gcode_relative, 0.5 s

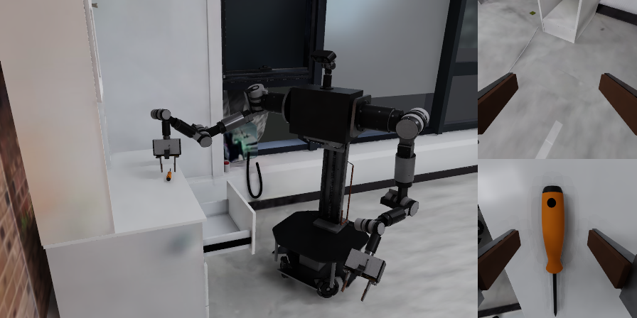R 687 -568 45, 12 13 -98, 72 -69 0, 61. L 637 466 -230, 75 0 -66, 0 -100 0, 74. Base. Head -28 39. Camera 1808 862 754, -72 -60 -34, -64 77 0

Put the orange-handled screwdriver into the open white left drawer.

T1 G91 G1 X3.0 Y3.8 Z-31.1 A0.0 B-0.1 C0.4 S60.2
